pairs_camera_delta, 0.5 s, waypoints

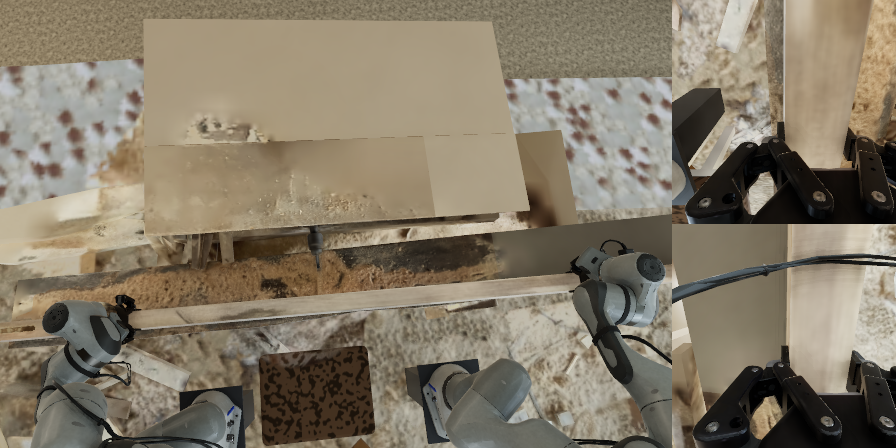R 735 181 1349, -1 23 97, 8 97 -23, 53. L -602 291 1309, 9 23 97, -8 -97 23, 53. Camera 1489, 1 -24 -97

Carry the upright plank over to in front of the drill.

R: position x=-1 y=-8 z=-25 rotation rx=+0.4 ry=+0.5 rz=-0.1 grip=-40 | L: position x=-8 y=-13 z=-24 rotation rx=+1.0 ry=-0.3 rz=+0.1 grip=-40
